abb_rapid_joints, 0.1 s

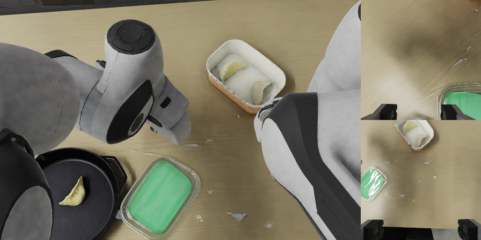R joints 0 -37 1 -159 0 120 44, 330 -216 315, -2 -1 -100, 3 -100 1, 78. L joints 3 21 -22 -134 17 152 55, 478 43 105, -1 0 -100, -69 -73 0, 44. Camera 85 11 962, 41 -4 -91, -10 -100 0
T_ROB_R: MoveAbsJ [0.3,-37.3,0.8,-158.6,0.0,120.2,44.1], vmax, fine, tool0;
T_ROB_R: g_MoveTo 78.0;
T_ROB_L: MoveAbsJ [2.9,21.1,-22.0,-134.3,17.3,152.5,55.5], vmax, fine, tool0;
T_ROB_L: g_MoveTo 43.6;

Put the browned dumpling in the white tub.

T_ROB_L: MoveAbsJ [8.3,14.2,-22.5,-145.6,14.7,157.7,60.0], vmax, fine, tool0;
T_ROB_L: g_MoveTo 45.7;
